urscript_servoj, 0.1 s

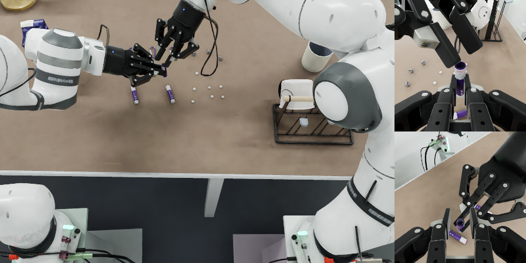R joints 15 24 18 -92 40 98 -117, 424 67 183, -57 50 -65, 66 75 0, 29. L joints 3 -6 -25 -145 -91 120 135, 422 76 133, 6 -91 -41, -100 -6 0, 12. Camera -146 -27 998, 40 0 -91, 2 -100 1
servoj([0.2698, 0.4260, 0.3101, -1.5997, 0.7026, 1.7103, -2.0431]) # right
rq_move(169) # right
servoj([0.0610, -0.1020, -0.4418, -2.5301, -1.5953, 2.0906, 2.3501]) # left
rq_move(220) # left

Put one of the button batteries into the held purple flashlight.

servoj([0.2700, 0.4240, 0.3082, -1.5985, 0.6954, 1.7059, -2.0367]) # right
rq_move(171) # right
rq_move(255) # left
